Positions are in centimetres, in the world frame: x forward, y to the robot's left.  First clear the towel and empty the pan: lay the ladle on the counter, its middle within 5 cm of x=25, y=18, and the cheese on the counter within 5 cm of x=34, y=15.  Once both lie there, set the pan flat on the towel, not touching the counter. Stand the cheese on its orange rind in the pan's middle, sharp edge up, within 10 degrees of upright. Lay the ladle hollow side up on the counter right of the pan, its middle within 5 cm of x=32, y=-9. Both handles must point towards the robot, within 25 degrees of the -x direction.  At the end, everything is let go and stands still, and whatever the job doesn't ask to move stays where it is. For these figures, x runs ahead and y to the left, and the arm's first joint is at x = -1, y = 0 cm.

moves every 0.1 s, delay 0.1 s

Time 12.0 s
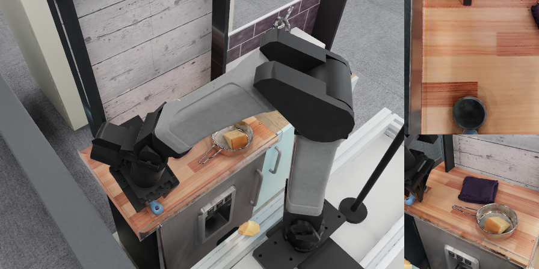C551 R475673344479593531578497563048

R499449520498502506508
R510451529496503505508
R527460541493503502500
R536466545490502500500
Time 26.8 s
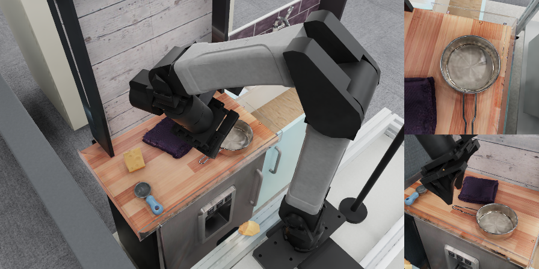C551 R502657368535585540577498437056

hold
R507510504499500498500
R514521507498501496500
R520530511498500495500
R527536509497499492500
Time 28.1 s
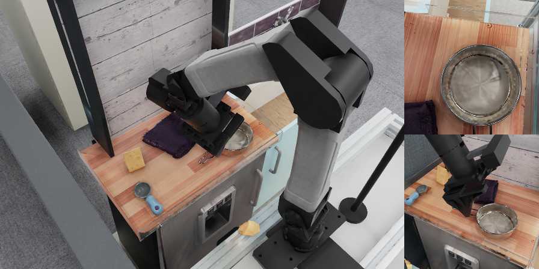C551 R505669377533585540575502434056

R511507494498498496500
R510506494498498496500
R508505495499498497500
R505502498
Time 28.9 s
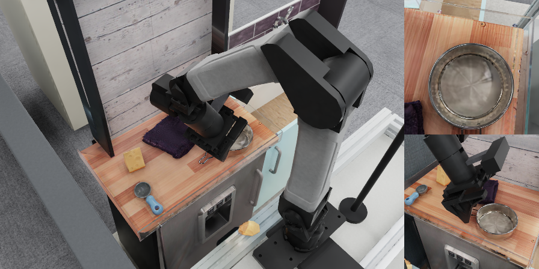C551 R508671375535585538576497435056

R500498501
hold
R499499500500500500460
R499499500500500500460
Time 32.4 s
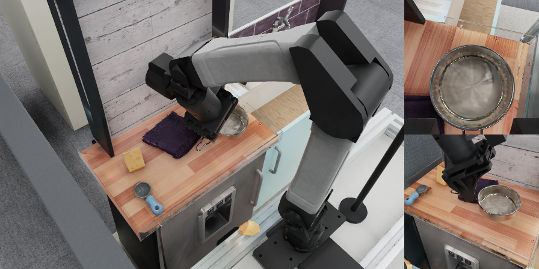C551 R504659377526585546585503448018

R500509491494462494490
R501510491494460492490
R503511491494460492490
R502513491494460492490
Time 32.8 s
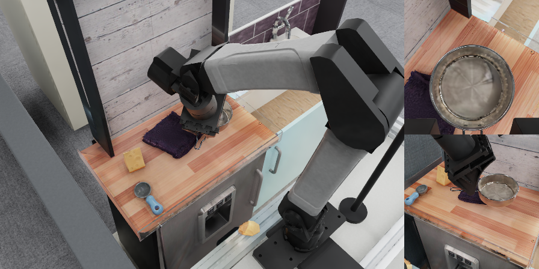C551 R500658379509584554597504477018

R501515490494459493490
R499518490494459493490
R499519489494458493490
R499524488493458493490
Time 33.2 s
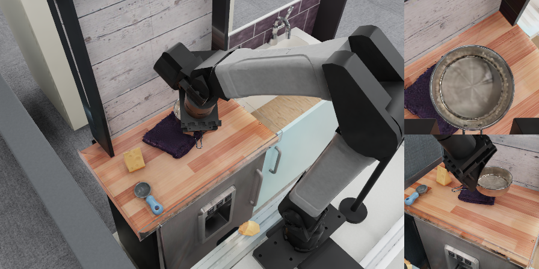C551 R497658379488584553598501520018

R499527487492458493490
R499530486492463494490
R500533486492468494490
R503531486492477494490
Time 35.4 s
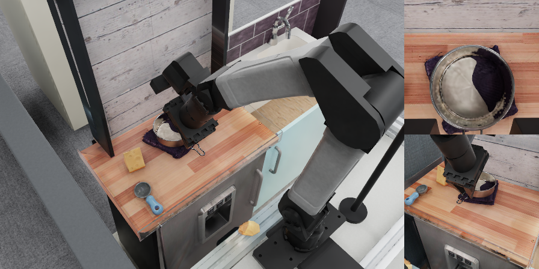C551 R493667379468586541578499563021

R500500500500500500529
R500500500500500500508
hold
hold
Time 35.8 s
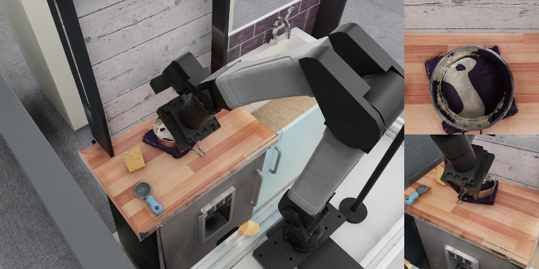C551 R493667379468586541578499563051

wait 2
R496487503502500502500
R492474507504500505500
R491465504505500505500
R488454503506500506500
R475451498508502508519
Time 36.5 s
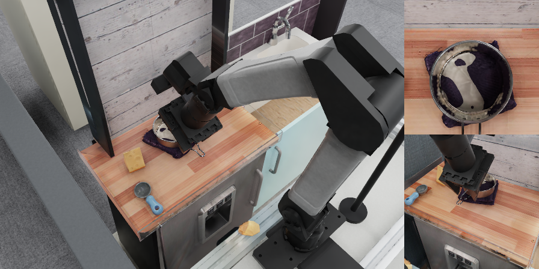C551 R494664377469587539578499563051

R464453491509503509519
R450467480509507509509
R444478475509512508500
R443483476509514508500
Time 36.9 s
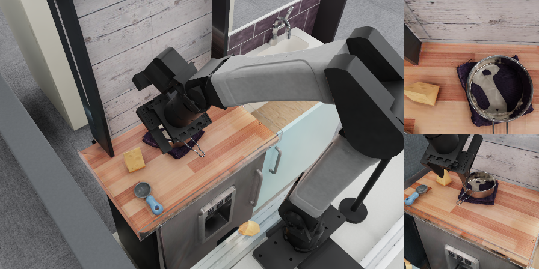C551 R483657370464583542575500566070

R447486480509516509500
R465489490508516507500
R478492497507515506500
R488492504505512505500
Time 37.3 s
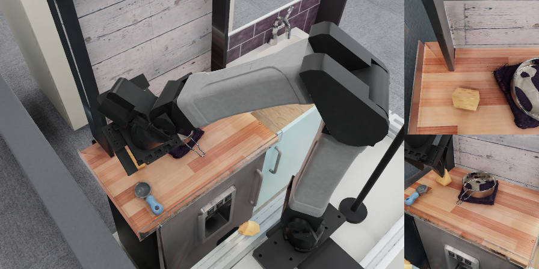C551 R471658361465580549580498560070

R490489505504508505500
R490487505504506505500
R490487504504504505500
R489487504503503504500
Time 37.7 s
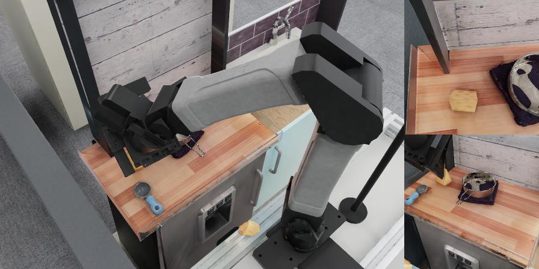C551 R470659361468579553584497555070

R490487503503502504500
R491488503502502504500
R495493501
R497496501
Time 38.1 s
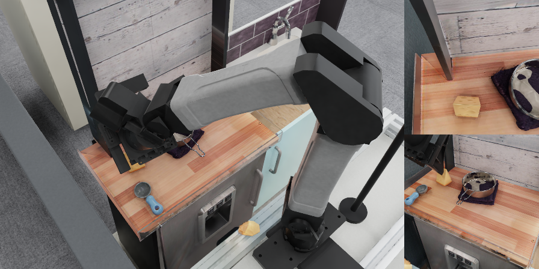C551 R468657362467577555585499553070

R498497500
R499498500
hold
hold
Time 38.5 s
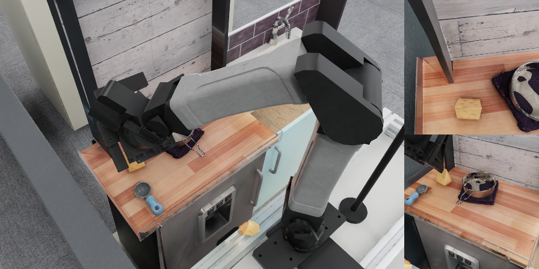C551 R468656362467576555585499553070

hold
R499507502500501499500
R497515505501503499500
R495523512501505499500
R497529517501506498500
R498529517500504498500
R500528517499503498500
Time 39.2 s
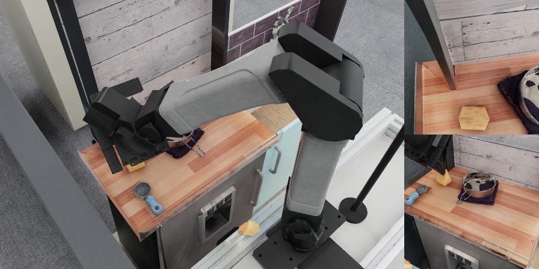C551 R463662365467575558587500550070

R500524516499502498500
R499521514498500497500
R499516507499499497500
R497509503500497498500
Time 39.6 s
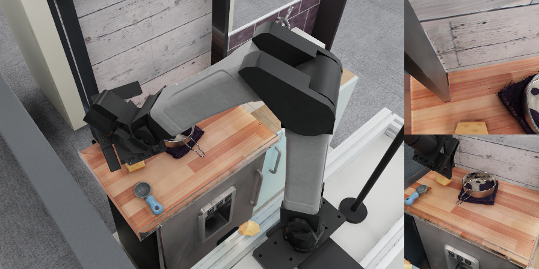C551 R462667369469575559588499547070

R496504501500497500500
R498503501
R500504501
R500505501
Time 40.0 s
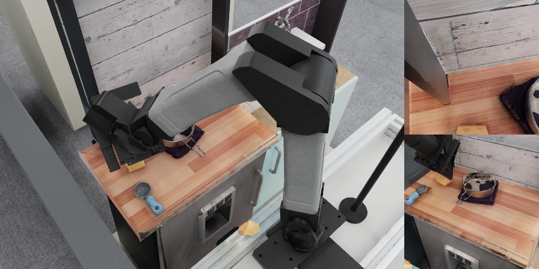C551 R461668370469575559588499547070

R500504501
R501504501
R501504500
R500504499
R501503499
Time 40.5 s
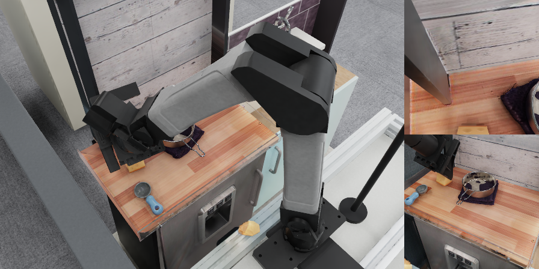C551 R461668370468575558587499549070

R501502500
hold
hold
hold
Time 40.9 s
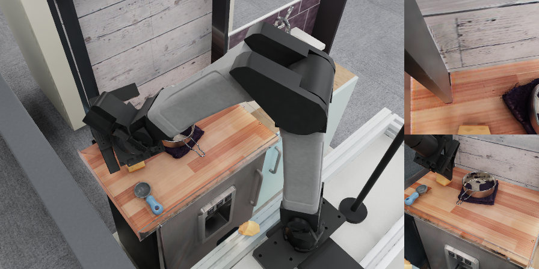C551 R461669370468575558587499549070

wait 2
R501501500500500499493
R501501500500500499493
R501501500500500500487
R501500500500500500487
R501500500500500500487
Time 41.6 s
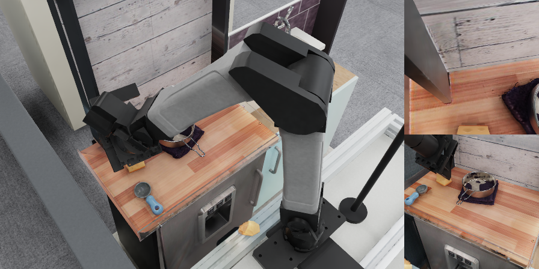C551 R461669370468575558587499549043

R500500500500500500487
R501500500500500500487
R500500500500500500487
R500500500500500500493
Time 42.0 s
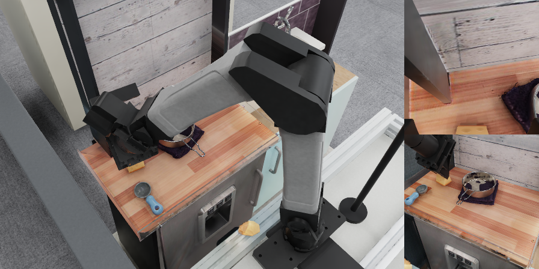C551 R461669370468575558587499549035

R500500500500500500487
R500500500500500500487
R500500500500500500493
R500500500500500500493
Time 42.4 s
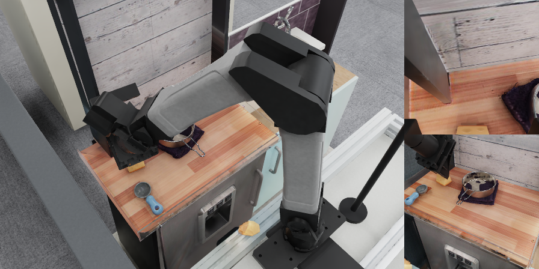C551 R461669370468575558587499549033

R499489499501500501493
R497479499501500503490
R497467497501499503490
R495456495502499504490
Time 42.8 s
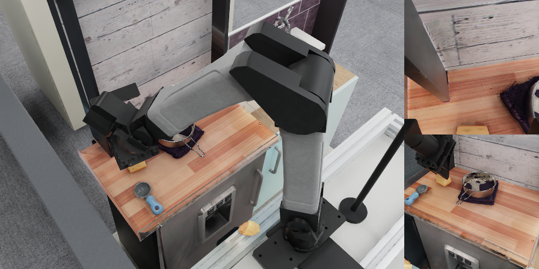C551 R463668369471577557587496549033

R493456498502500505490
R494462501502501505490
R496475500502501504490
R497482500501501503490
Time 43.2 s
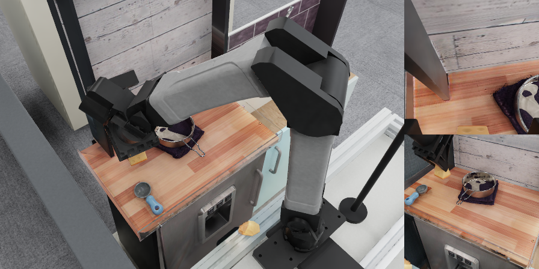C551 R463661369471577557587496549033

R496484500502501504490
R494483501502500505490
R494484501502500505490
R494484501502500505490
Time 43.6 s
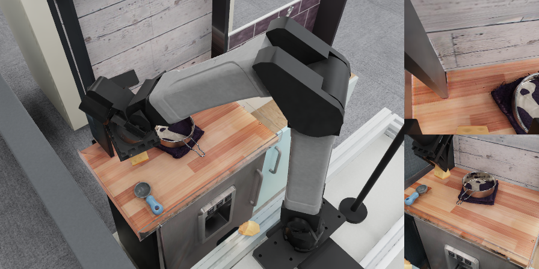C551 R464660369472578556587496549033

R494485501502501504490
R496489501501500503490
R498495500
hold
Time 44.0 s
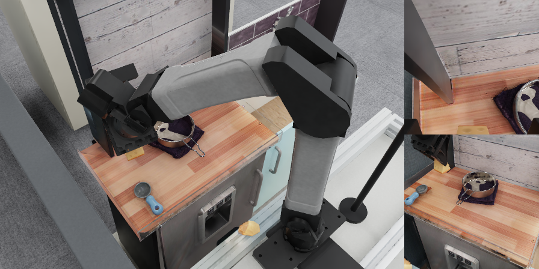C551 R462656369468575558587499549033

R501502499
R501502499
R501502499
R501502499
R501502499
R501502499
R501502499
R501502499
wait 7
R512502508499498499490
R524503516498496498490
R535500527498491498490
R541496535498486498490
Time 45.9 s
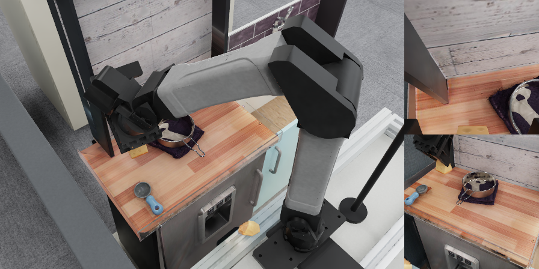C551 R467656374469576557587499549033

R541498537499481499490
R540503535498478499490
R535517526496478497490
R528528518495479496490
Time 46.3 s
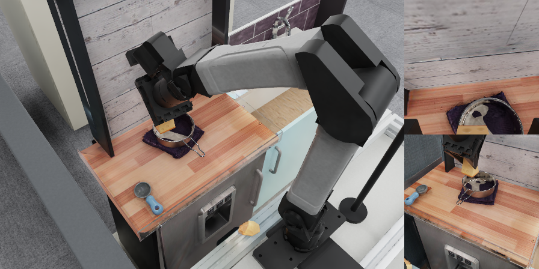C551 R482655389464576554583499556033

R515533505496482497490
R508538497496486498490
R506533491495490497490
R507525491495493497490
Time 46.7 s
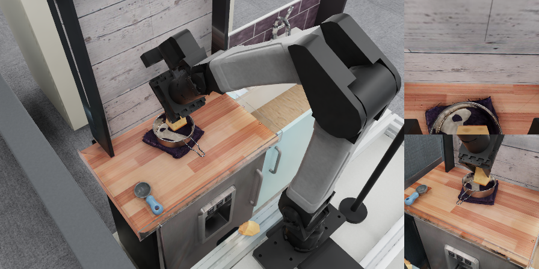C551 R485661392458577548575500566033

R499515498499495500490
R493513502502495502490
R496514499501496501490
R502516495498497498490
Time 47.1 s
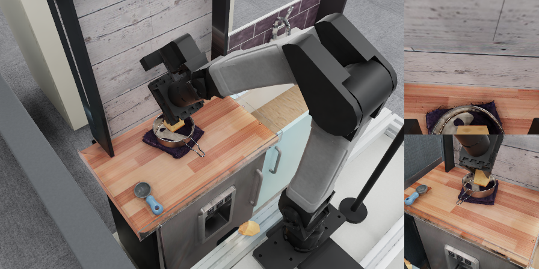C551 R482661394454573551574500567033

R505517493497497497490
R504515494497497497490
R504515494497497497490
R504515494497497497490
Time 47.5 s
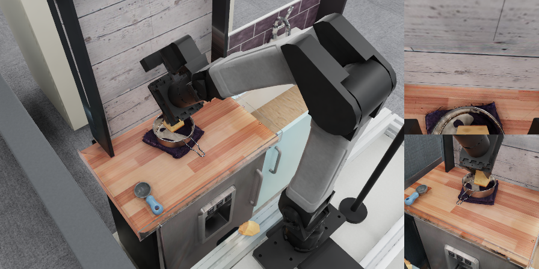C551 R483662393455573550574499568033

R503512495497497498490
R501507497
hold
hold
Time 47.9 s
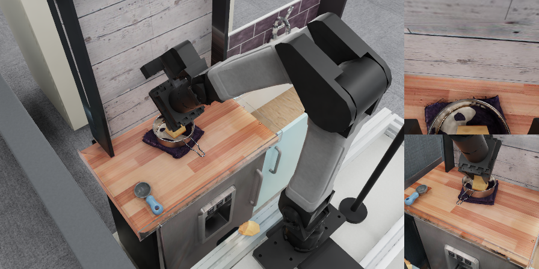C551 R483665392455576547572500570033

hold
hold
hold
R500500500500501500526
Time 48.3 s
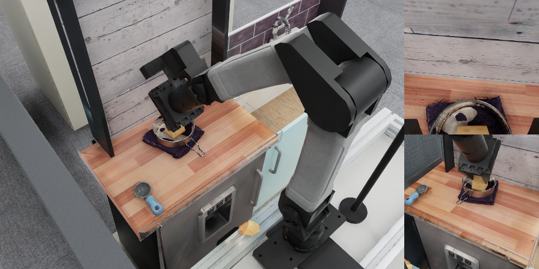C551 R483665392454576547571500570033

R500500500500501500526
R501500501500501500519
hold
hold
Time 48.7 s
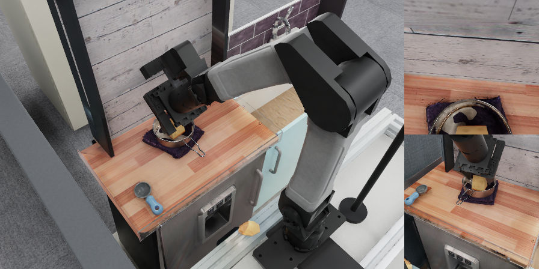C551 R483665392454576547571500570059

hold
R498485503503500502500
R496470505505500504500
R499458500505500504500
R500446496505500504500
R496445486505501504493
